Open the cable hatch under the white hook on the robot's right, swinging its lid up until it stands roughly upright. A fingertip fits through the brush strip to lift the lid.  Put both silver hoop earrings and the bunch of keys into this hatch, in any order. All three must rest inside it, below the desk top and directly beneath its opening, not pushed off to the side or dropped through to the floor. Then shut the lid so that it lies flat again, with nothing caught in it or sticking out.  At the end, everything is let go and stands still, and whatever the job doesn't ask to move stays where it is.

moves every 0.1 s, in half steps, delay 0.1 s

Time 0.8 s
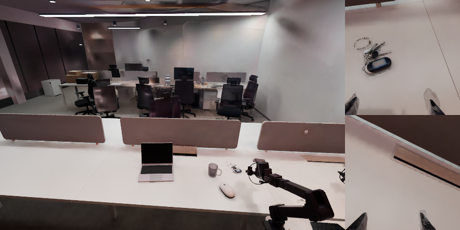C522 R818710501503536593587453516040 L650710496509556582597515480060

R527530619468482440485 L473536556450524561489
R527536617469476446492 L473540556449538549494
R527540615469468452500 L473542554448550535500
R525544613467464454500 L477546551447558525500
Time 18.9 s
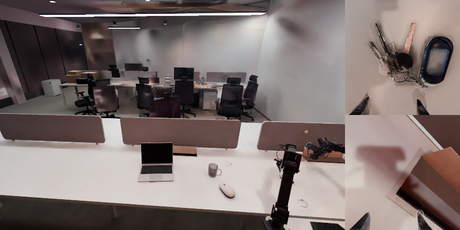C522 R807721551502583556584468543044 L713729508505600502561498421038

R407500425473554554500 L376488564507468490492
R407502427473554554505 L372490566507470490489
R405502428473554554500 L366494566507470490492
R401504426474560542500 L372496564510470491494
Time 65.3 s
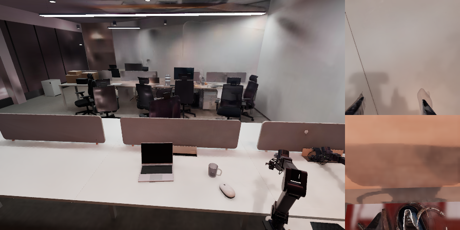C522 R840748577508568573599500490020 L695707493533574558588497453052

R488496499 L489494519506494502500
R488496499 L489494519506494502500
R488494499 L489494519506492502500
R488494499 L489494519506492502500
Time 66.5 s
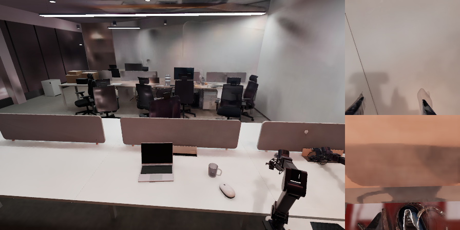C522 R840748577508567573599500490020 L695707493533574558588497453052

R488498497 L489494521506492502500
R488496497 L487494521506492502500
R488494499 L487494521506492502500
R488492499 L489494521506492502500
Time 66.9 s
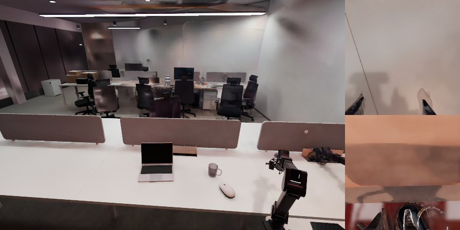C522 R840749577508568573599500490020 L695707493533574559588497453052

R488492499 L489494519506492502500
R488492499 L489494521506492502500
R488492499 L489494521506492502500
R488492499 L487494521508492502500
R488492499 L487494521508494502500
R488492499 L489494521506492502500
R488492499 L489494519506492502500
R488492499 L489494519506492502500
R488492499 L489494519506494502500
R488482497 L489496519506494502500
R488470495 L489496519506492502500
R487446489 L489494519506492502500
R487426485 L489494521506492502500
R481408491504498502493 L489496521506492502500
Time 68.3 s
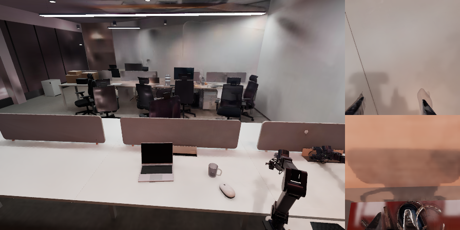C522 R840743576508568573599500490020 L695707493533574558588497453052

R476404497508498502493 L489496519506492502500
R468406506512496501489 L489494519506492502500
R467406514514496501492 L489494521506494504500
R476432532526498500492 L489496521506494504500
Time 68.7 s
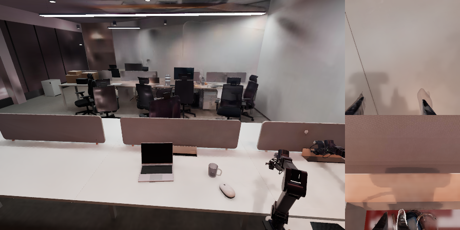C522 R837725577507562578600499491006 L695707493533574558588497453052

R485468547534500500500 L489496519506492502500
R496502558542500497500 L489494519506492502500
R500502566550500497500 L489494521506492502500
R499516546530498500500 L489496519506492502500
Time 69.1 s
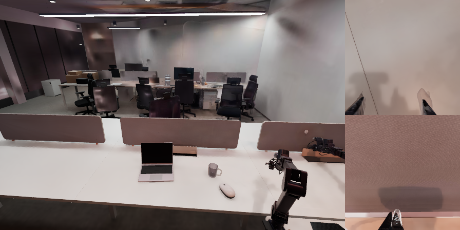C522 R836719588509538592600499491000 L695707493533574558588497453052

R495530520508498502500 L489494519506492502500
R492530502494498502500 L489494521508492502500
R492532496490498503500 L489494521508494502500
R489538483482498503500 L489494521506494502500
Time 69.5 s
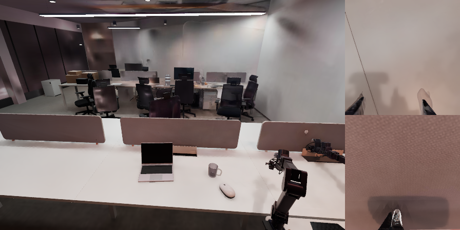C522 R836723590509535593600499491000 L695707493533574559588497453052

R488542469472498504500 L489494519506492502500
R487550457464498504500 L489496519506492502500
R487558451460498504500 L489494519506492502500
R487566447456498507500 L489494519506492502500
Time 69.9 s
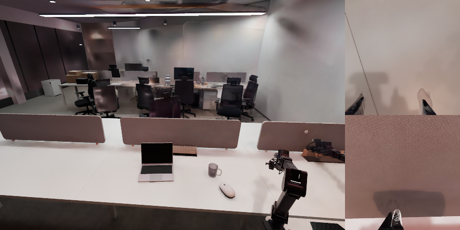C522 R836723586509544589599499490000 L695707493533574558588497453052

R487572443454498507500 L489494519506492502500
R486582441454498507500 L489496519506492504500
R486590441454496507500 L489496519506494504500
R487590447460498506500 L489494519506494502500
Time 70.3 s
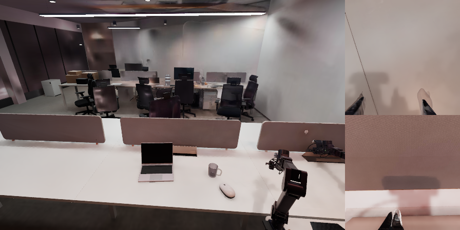C522 R835731577508563578600500490000 L695707493533574559588497453052

R488568461472498504500 L489494521506492502500
R490550473486498503500 L489496519506492502500
R493542478492498502500 L487494521506492502500
R493532486 L487494521506492502500
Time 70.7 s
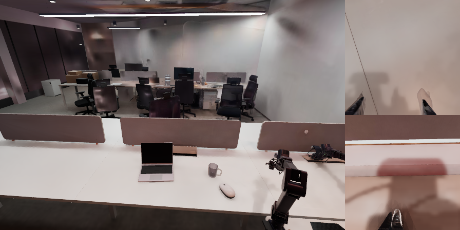C522 R834742572507571570600500490000 L695707493533574558588497453052

R500500500500500500500 L489494519506492502500
R500500500500500500500 L489494519506492502500
R498504498 L487496521506492502500
R496506496 L487494521506492502500
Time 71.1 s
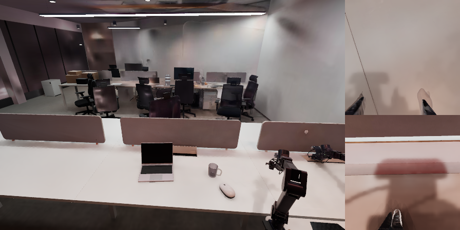C522 R834742572507570571599500490000 L695707493533574558588497453052

R494502498 L489494519506492502500
R494502496 L489494519506494502500
R494504496 L487494521506492502500
R494496492498498502540 L489494519506492502500
R493490488498498502540 L489494519506492502500
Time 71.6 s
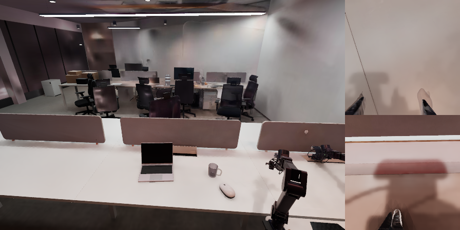C522 R835742572508570571599499489011 L695707493533574558588497453052

R491476479498498502540 L489496521506492502500
R490460473498498502522 L489494521506492502500
R484440439500496502509 L489494521506492502500
R478434405 L489494519506492502500
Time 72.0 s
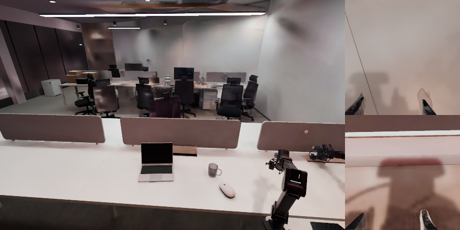C522 R834737564508572569599500489052 L695707493533574558588497453052

R480436403500494502500 L489494519506494502500
R481442413502494502500 L489494521506494502500
R484466435 L489496519506492502500
R485480457 L489496519506492502500
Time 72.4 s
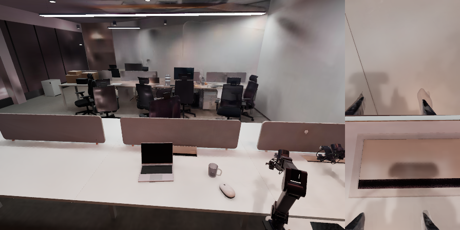C522 R832726549507572569600500490053 L695707493533574558588497453052

R489490481 L487494521506492502500
R492496492 L487494521506492502500
R492498496 L489494519506492502500
R492500496 L489494519506492502500
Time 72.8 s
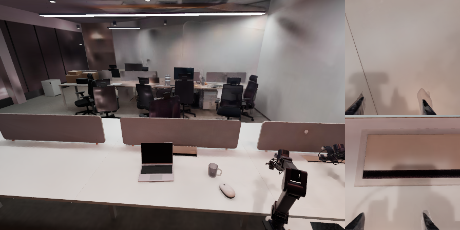C522 R831725545507572569600500491053 L695707493533574558588497453052

R492498498 L487496521506492502500
R492498498 L487496521506492504500
R492498498 L489494519506492502500
R492498498 L487494521506492502500
R492498498 L489494521506492502500
R492496498 L489494519506492502500
R494498498 L487494521506492502500
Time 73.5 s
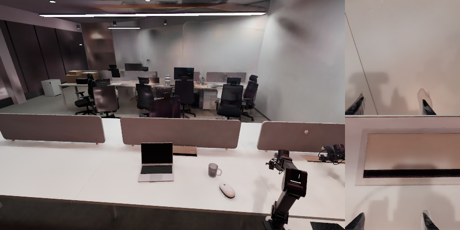C522 R831725545506572569600500491053 L695707493533574558588497453052

L487496521506492504500
L489494519506494502500
L489494521506492502500
L489494519506492502500
L487494519506492502500
L489496521506492502500
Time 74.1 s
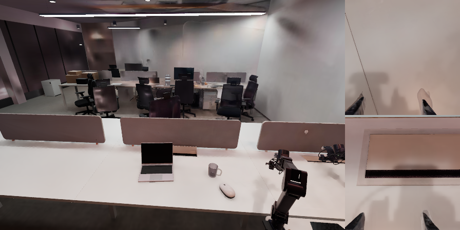C522 R830725545505572569600501492053 L695707493533574558588497453052

L489494521506492502500
L489494521506492502500
L489494521506492502500
L489494519506492502500
L489494519506494502500
L487494521506492504500
L489494519506492502500
L489494521506492502500
L489494521506492502500
L489494521506492502500
L489494521506492502500
L489494521508494502500
L489494521508494502500
L491496517506494502500
L491498513504494502500
L493498512504494502500
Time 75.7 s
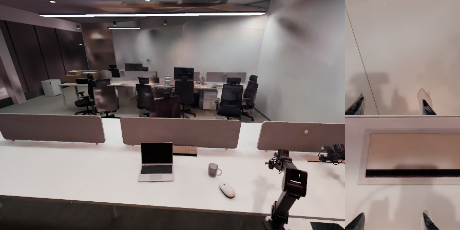C522 R830725545505572569600501492053 L695706494533573560589498454052

L493498512504496502500
L493498512504496502500
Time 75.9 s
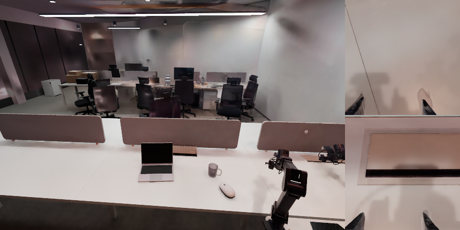C522 R830725545505572569600501492053 L695706494532573560589498454052

done
